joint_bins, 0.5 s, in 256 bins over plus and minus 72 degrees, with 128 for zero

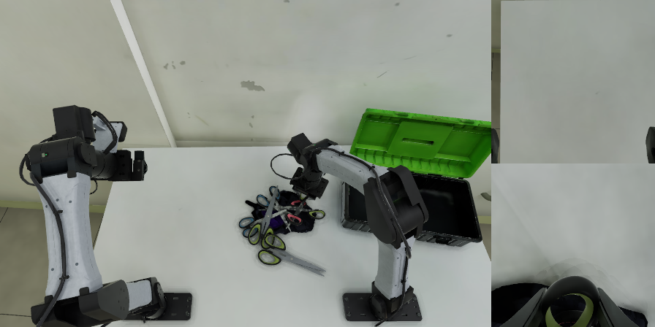R joints 28 116 83 -56 0 58, 333 -133 29, 1 1 -100, -50 -87 -1, 31. L joints 13 77 98 -84 7 11, 274 350 302, 46 -2 -89, -1 -100 2, 98. Camera -98 35 918, 53 3 -85, 1 -100 -3

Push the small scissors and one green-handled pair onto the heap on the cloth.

128 128 128 128 128 128 0 128 128 128 128 128 128 255
